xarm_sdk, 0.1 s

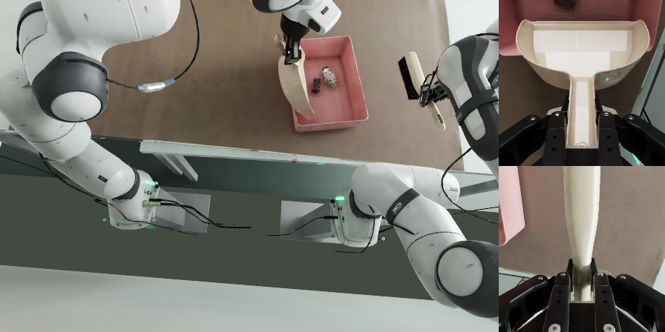R 266 -520 190, 0 0 -100, 19 -98 0, 21. L 342 -98 248, -2 2 -100, -99 -15 2, 29. Camera -163 -24 926, 25 1 -97, 8 -100 1
right.set_servo_cartesian([266.1, -520.5, 189.9, 180.0, 0.3, 10.8])
right.set_gripper_position(204)
left.set_servo_cartesian([342.5, -98.2, 247.7, 179.1, 1.4, -81.2])
left.set_gripper_position(280)

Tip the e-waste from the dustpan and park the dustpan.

right.set_servo_cartesian([265.9, -520.6, 189.8, 180.0, 0.3, 10.8])
right.set_gripper_position(3)
left.set_servo_cartesian([353.2, -115.1, 247.6, 180.8, 3.9, -80.1])
left.set_gripper_position(0)
